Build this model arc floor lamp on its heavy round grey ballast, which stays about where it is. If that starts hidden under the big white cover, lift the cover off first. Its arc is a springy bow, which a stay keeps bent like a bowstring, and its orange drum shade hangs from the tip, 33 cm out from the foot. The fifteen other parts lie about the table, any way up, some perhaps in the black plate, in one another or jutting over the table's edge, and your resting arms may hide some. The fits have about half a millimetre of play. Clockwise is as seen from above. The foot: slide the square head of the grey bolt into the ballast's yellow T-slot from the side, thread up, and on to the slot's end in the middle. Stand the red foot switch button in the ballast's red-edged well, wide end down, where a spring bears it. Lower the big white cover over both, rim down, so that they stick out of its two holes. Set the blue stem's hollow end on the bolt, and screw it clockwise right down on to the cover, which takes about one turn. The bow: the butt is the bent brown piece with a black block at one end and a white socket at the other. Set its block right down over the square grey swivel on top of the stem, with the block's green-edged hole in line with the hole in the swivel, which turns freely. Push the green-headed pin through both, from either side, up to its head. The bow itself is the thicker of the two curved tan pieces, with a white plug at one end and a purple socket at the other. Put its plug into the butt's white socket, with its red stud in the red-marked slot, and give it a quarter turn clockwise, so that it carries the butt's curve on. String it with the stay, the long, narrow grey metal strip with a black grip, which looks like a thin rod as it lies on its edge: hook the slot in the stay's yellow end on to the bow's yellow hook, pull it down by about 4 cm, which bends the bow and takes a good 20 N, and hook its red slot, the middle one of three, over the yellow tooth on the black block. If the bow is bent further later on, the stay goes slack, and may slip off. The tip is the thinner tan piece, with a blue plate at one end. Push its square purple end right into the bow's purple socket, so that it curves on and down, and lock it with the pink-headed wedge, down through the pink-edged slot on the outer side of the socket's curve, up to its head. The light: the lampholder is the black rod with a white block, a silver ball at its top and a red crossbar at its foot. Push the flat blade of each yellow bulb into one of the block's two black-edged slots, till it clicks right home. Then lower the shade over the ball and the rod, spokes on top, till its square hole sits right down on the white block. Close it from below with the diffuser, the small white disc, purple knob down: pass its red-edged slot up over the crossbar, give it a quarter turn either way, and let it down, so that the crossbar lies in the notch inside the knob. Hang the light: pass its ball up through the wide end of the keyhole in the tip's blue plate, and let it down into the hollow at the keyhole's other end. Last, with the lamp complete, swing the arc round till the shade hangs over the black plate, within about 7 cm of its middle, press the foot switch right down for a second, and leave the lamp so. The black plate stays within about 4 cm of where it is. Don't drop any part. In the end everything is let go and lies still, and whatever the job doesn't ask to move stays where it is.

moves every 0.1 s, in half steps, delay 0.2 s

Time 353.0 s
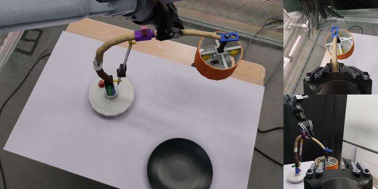C567 R598653327430512570570494571045e619649191 L527655355551583524502527404015e421550292

L499500455500524500490
L497500455500522500490
L495500456500522500490
L493500456500524500490
L491500457500524500490
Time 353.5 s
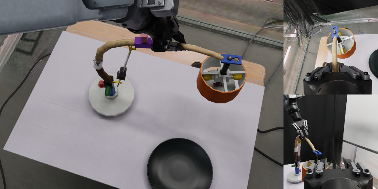C567 R598653327430512570570494571045e619649191 L527655343554583513481527406015e418550290

L489500457500522500490
L489500457500522500490
L487500456500524500490
L485500456500524500490
L484500459500522500490e474510496
